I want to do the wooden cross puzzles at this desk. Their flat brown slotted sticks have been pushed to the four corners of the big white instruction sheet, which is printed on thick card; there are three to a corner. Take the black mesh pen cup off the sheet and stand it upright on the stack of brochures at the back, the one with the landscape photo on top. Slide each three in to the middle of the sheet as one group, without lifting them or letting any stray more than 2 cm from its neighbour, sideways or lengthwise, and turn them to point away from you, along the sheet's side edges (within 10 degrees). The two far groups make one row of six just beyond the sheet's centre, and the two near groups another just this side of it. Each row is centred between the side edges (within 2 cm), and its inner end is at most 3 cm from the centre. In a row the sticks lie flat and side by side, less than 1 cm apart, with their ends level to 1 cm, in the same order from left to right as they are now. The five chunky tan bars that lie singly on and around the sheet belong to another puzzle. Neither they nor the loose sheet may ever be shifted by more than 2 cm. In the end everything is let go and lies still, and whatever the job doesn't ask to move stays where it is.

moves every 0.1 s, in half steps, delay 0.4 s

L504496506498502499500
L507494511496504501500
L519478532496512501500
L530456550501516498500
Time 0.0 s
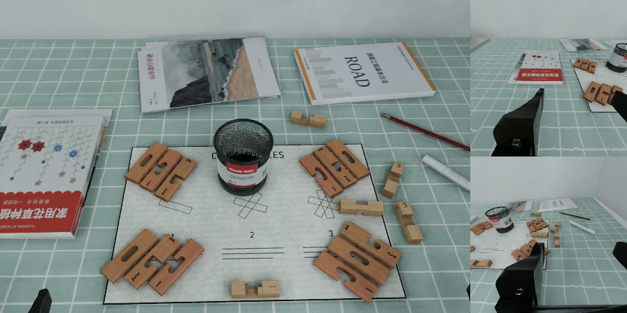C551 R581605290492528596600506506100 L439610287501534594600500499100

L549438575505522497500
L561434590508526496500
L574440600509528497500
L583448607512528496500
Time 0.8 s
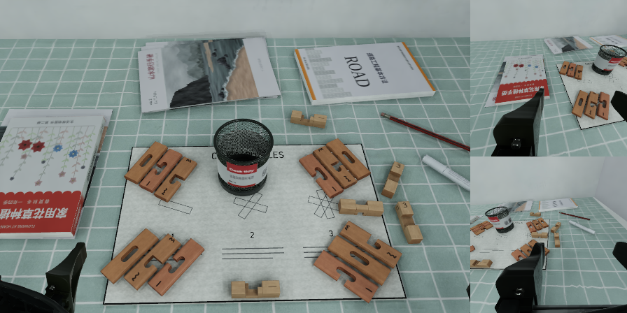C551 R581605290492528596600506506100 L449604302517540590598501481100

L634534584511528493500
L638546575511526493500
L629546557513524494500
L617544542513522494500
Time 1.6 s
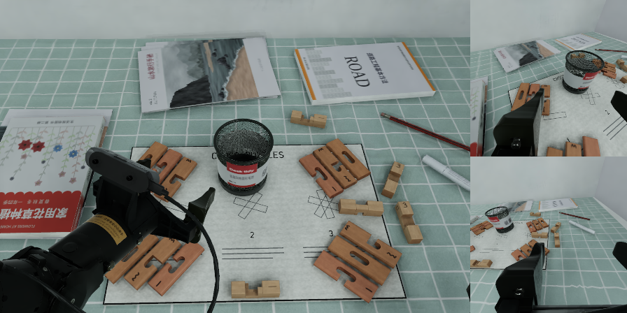C551 R581605290492528596600506506100 L487615330545537582588500452100

L511490506506502496500
L508490507
L506490506
L506490506
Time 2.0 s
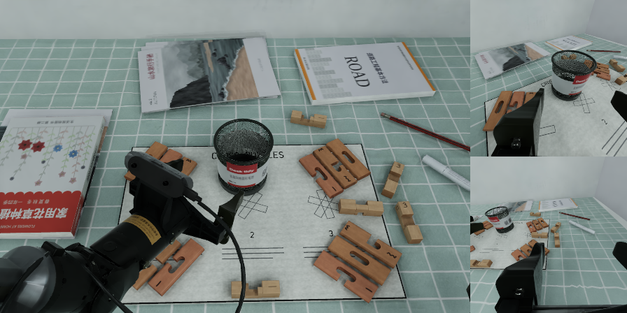C551 R581605290492528596600506506100 L495619332550533580585500447100

L504492506
L503496503
hold
hold
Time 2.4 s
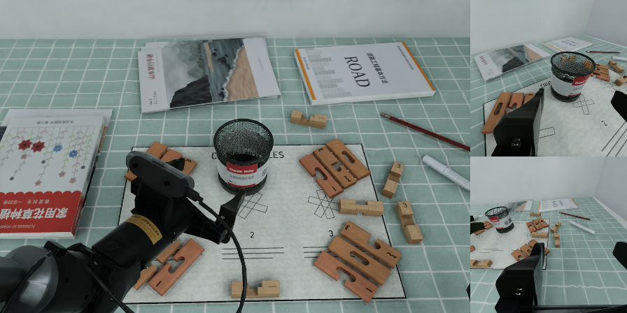C551 R581605290492528596600506506100 L496619332550531581585500447100

hold
hold
R497502501492498498500 L512508514
R495504503487496496500 L522516528497500501500
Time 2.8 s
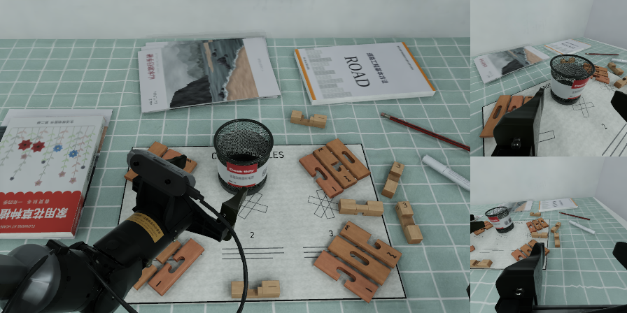C551 R581605290492528596600506506100 L496618333551530581585500447100

R485500506472488489500 L534522545
R478494510464482482500 L540524551
R468490519453474476500 L539526553
R463492528448470472500 L540526551
R458498537446464472500 L534522543497500501500
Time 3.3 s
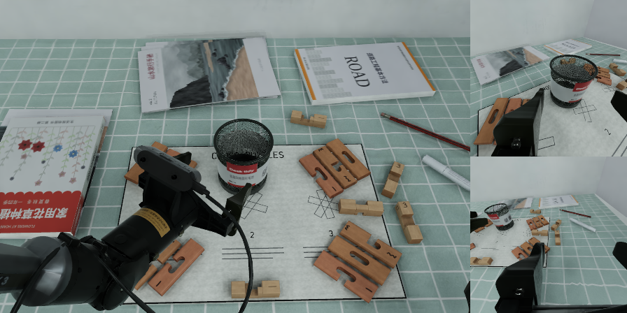C551 R580606290491533594600506507100 L498619336551529581584500447100

R455504542448460472500 L529518535
R447516546447458476500 L521512520497502501495
R444524549448458479500 L513510511497502503495
R441538550448456479500 L508508502497500503492
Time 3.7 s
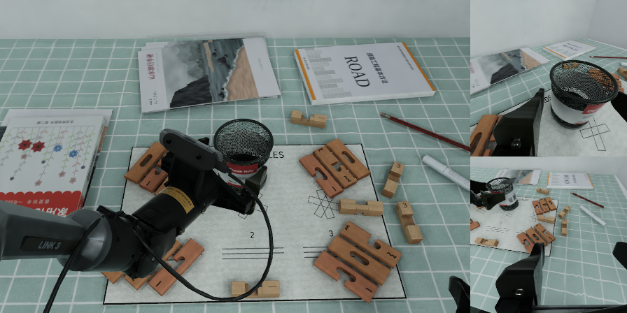C551 R574605293484561578597495523100 L505622347551528581585500447100

R441548550448452479500 L504508499497500503492
R439562545447452481500 L503506497497500503492
R436572542449450483500 L501506496497500503492
R439572533454454487500 L501494496497500501495
